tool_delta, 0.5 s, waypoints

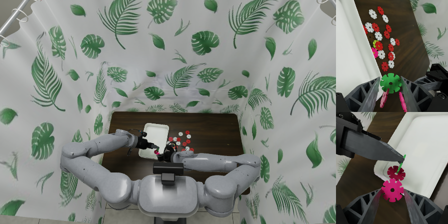R -70 1200 409, -63 69 36, 77 51 38, 31. L -90 1204 455, 81 58 -2, 53 -75 -40, 31. Camera 1320, -1 85 52, 100 1 0

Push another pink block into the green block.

R503498507500501500494 L499501500500500500494
